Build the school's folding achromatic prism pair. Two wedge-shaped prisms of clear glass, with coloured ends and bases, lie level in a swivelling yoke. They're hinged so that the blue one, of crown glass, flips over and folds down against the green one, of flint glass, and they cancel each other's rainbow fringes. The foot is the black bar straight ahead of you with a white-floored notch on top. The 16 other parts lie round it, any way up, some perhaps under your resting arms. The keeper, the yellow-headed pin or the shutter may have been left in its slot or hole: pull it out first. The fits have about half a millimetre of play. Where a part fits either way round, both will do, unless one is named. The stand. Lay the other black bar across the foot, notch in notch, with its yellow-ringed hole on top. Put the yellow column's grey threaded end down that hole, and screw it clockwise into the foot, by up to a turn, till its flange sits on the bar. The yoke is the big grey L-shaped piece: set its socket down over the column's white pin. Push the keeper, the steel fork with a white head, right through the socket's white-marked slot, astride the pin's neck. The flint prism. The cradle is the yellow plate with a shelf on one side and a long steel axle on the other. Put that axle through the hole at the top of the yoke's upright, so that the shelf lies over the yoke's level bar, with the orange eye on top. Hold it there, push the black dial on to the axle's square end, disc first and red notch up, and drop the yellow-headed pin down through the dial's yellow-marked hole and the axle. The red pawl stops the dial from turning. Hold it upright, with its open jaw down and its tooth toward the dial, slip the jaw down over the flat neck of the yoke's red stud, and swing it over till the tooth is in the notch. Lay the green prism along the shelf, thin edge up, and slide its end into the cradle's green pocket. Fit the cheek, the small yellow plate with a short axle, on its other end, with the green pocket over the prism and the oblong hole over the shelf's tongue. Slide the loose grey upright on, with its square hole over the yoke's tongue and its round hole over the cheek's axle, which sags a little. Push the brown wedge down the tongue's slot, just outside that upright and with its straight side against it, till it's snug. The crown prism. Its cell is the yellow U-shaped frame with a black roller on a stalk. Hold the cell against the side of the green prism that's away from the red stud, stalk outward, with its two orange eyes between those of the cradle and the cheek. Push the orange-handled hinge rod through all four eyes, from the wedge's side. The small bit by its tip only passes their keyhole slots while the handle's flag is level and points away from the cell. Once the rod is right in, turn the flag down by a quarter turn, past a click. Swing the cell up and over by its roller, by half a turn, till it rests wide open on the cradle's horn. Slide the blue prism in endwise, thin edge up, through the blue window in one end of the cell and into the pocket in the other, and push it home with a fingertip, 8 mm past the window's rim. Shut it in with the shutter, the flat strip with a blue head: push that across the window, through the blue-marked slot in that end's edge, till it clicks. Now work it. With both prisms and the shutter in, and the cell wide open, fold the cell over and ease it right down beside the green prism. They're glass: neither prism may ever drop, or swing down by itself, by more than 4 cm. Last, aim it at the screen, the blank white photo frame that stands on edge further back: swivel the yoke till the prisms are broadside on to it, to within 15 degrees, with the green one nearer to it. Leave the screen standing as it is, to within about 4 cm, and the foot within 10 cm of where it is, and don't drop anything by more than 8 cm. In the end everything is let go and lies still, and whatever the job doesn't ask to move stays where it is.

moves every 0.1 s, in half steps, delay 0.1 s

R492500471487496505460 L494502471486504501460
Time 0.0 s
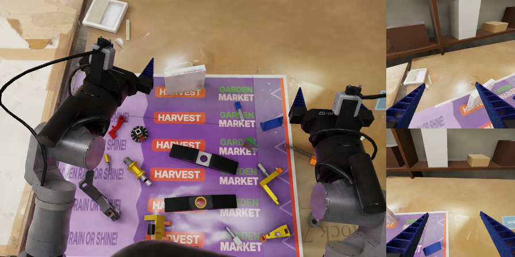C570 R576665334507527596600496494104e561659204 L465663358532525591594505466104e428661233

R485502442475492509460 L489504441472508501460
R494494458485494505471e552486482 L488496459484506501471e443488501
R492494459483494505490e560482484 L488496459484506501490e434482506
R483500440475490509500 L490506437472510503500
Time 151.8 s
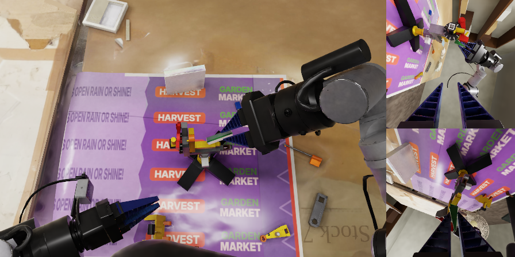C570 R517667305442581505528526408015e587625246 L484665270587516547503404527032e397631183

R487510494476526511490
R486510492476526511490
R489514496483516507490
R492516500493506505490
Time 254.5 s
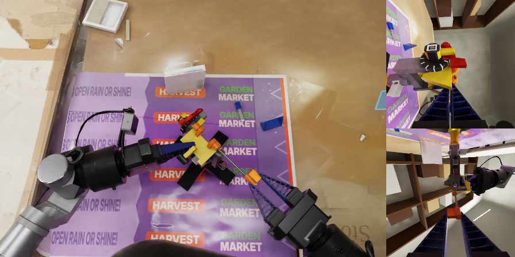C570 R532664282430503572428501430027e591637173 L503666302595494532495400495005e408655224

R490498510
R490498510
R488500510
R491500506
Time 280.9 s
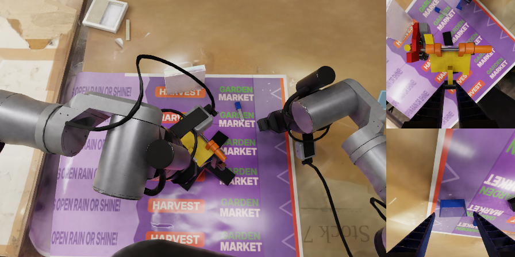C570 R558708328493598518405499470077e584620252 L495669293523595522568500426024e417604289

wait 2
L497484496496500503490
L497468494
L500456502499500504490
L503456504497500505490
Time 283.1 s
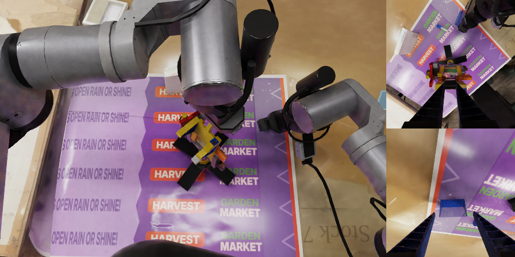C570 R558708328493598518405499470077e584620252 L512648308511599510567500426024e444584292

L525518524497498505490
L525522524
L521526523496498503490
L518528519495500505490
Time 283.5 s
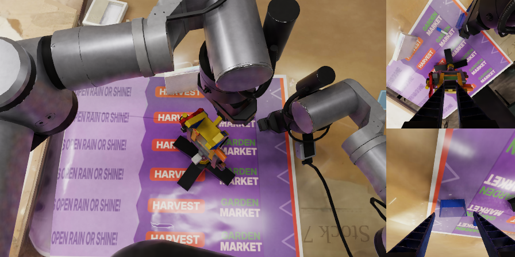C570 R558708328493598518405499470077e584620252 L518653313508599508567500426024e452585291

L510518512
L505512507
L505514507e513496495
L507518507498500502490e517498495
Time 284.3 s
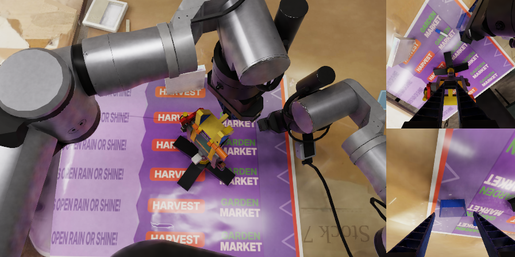C570 R558708328493598518405499470077e584620252 L521659316506600505567500426024e460588290

L502512502
L500512502
L500514502
L500512500498498502490
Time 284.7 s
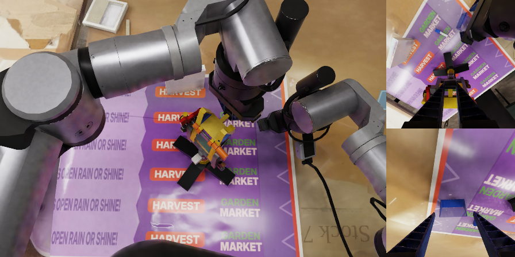C570 R558708328493598518405499470077e584620252 L521662316505600505567500426024e461589289

L500506500
hold
hold
hold
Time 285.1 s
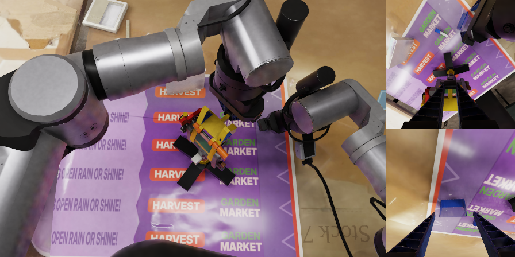C570 R558708328493598518405499470077e584620252 L522663317504600504568500427024e462590289

L494500501498492500490
L491500506498482500490
L493500505500486500490
L493500505500486500490
L489500508500480500490
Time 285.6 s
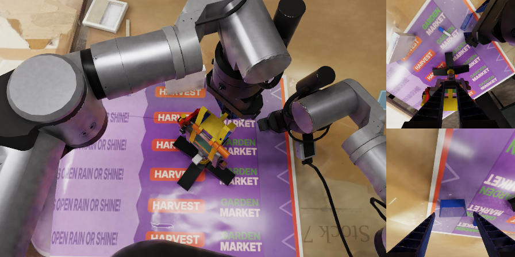C570 R558708328493598518405499470077e584620252 L520663318504600505575500433024e462589289

L491502506500486500490
L496502503
hold
hold
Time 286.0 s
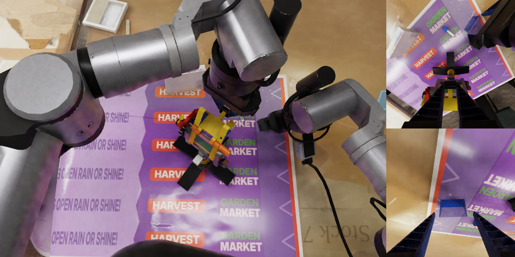C570 R558708328493598518405499470077e584620252 L519663319503600505579500439024e461589289

hold
L500500500500500500514
L500500500500500500511
L500500500500500500508
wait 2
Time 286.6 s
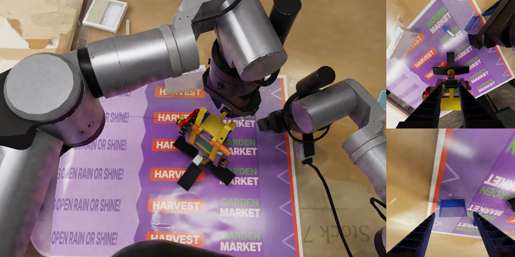C570 R558708328493598518405499470077e584620252 L519663319503600505579500439034e461589289

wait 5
R499512504502498500500
R497520507500496502500
R500524502
R503520504498498502500
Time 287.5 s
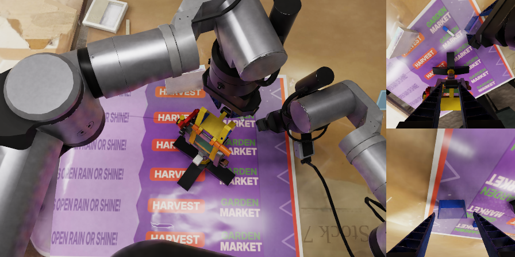C570 R557711330492598518405498468077e583621252 L519663319503600505579500439034e461589289

R500512502
R502510502
R498512502
R498514500
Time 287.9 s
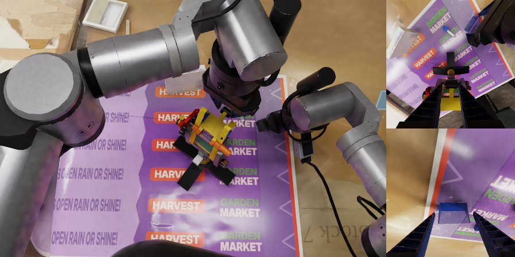C570 R557713330491598518406498466077e580622253 L519663319503600505579500439034e461589289

R498516500
R500512500
R500506498500502500460
R502502500500500500460
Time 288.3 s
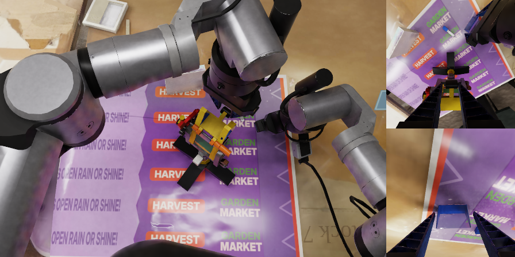C570 R557715331491598518406497467070e579623254 L519663319503600505579500439034e461589289

R502502498500500500460
R502502498500502500460
R502502498500500500460
R502502498500500500460
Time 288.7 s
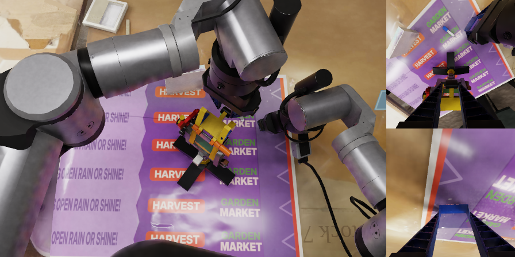C570 R557715331491598518406498467058e579623254 L519663319503600505579500439034e461589289

R502502498
R502502498
R502502498
R502502498
R502502498
R502502498
R502502498
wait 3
R503472493500496498490 L500490500
R502442491500492498490 L500482498
R496442503502492502490 L500480500
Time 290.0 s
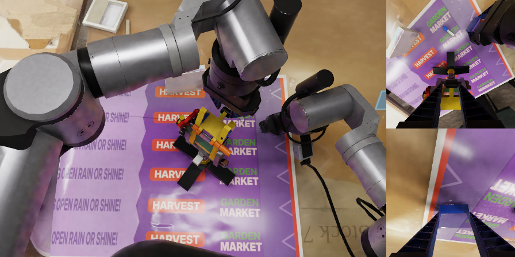C570 R558713329492598517406498466058e581622252 L519662318503600505579500439034e461589289

R488468492503480504490 L500478500
R491488473502466502490 L500472500
R493494465502462502490 L491470504499500496500
R492492467502462502490 L481472508497500493500
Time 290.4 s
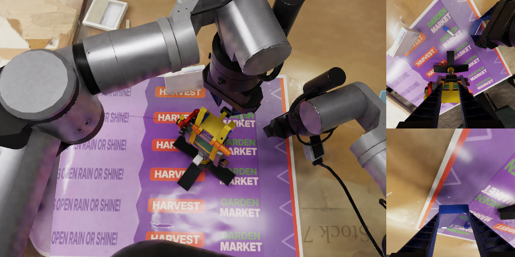C570 R558708324488598516414498449058e587619250 L519658318504600505579500439034e460587289

R492492467502464502490 L472486512496500491500
R492492467500464502490 L465500511496502491500
R494494467500464502490 L461506511494502489500
R492492469502464502490e515506481 L463506511493502487500
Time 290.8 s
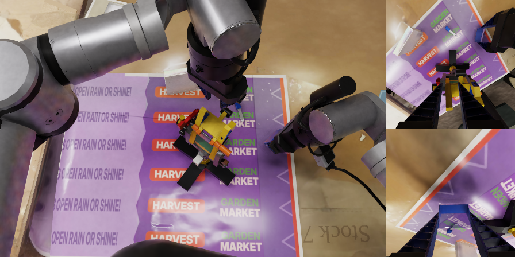C570 R557707316484598512431498427058e592619246 L512655321510599502579493439034e451586292

R494492467502464502490e513506481 L463506511496502489500
R492492469502464502490 L463506511496502489500
R494492469502464502490 L463506511495500487500
R492494467502462502490 L461506511495500487500
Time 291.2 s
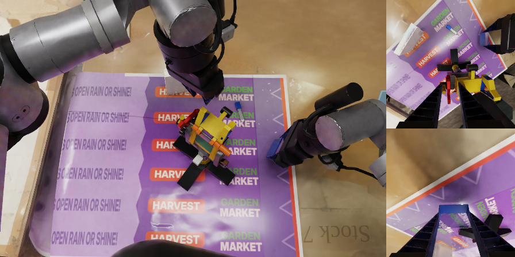C570 R556707308481598508454498411058e595619242 L505656324519598498577484438034e439589293

R495496464502462502490 L463506511494502489500
R493494465500464502490 L463506511494502489500
R495494464500464502490 L462504513496500489500
R494494467502464502490 L462504513496500489500
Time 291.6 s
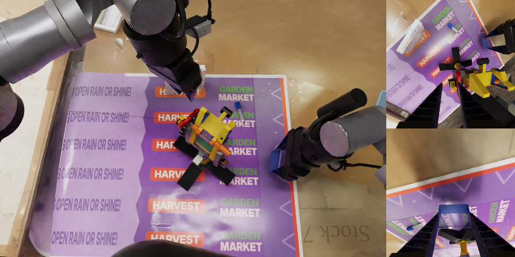C570 R556707300479598503481498402058e597618240 L497658326527596494574475438034e429591292

R496496466502464500490 L466506513495500487500
R492496469500466502490 L466506513496500489500
R494496481500478502490 L475504509497500494500
R496504491502488500490 L485500507497498496500
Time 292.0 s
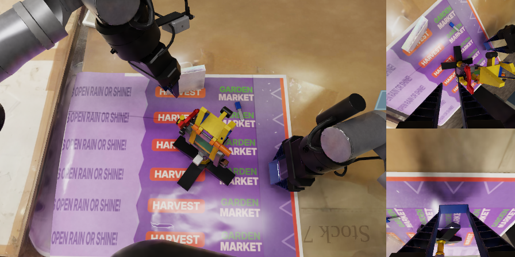C570 R555707293478598498505499400058e599618238 L490659328534594491571468438034e422593291

R497512494502492500490 L487500505497500494500
R495514497500492502490 L487502505
R496510499500494502490 L489502504
R496508501502496502490 L491500504499500496500
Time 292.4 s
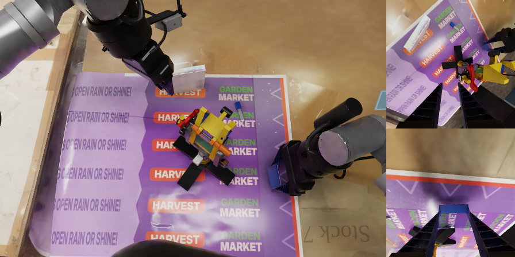C570 R555709290479598496511499401058e598619238 L487659329537592490570465438034e420594290

R496510501502494500490 L489500504
R496512499502494500490 L489500504499498496500
R496506501e495512497 L494498503
R497500505
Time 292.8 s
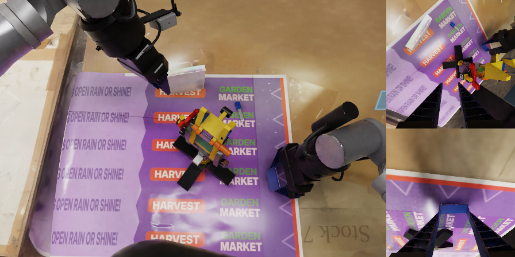C570 R555712289479598496515499401058e598620237 L485659330539592489570463438034e419595290

R495494507
R497494507
R497496507
R497496507
R497496507
R497494507
R498494509
R497496507
R497496507
R497496507
R497496507
R497496507
R499496504
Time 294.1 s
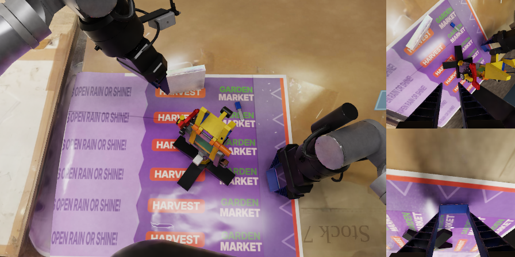C570 R555712289479598496515499401058e598621237 L485659330539591489570463439034e418595290

hold
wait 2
R500504502498498502490
R500508502
R502512502
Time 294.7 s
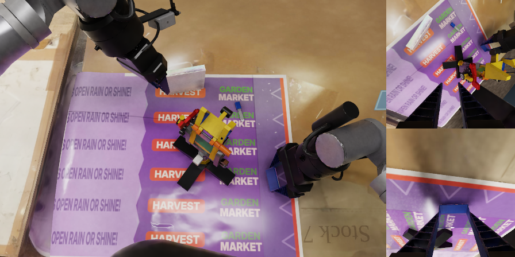C570 R555713290478597496516499401058e597621237 L485659330539591489570463439034e418595290

R502512500498502502490
R502508498
R500504498
hold
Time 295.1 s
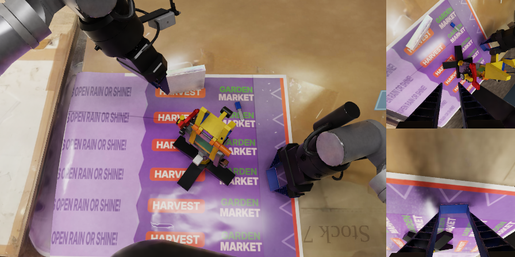C570 R555714290477597495515499401058e597622238 L485659330539591489570463439034e418595290

hold
R500502498500500500520
R500502498500500500520
R500500498500500500516
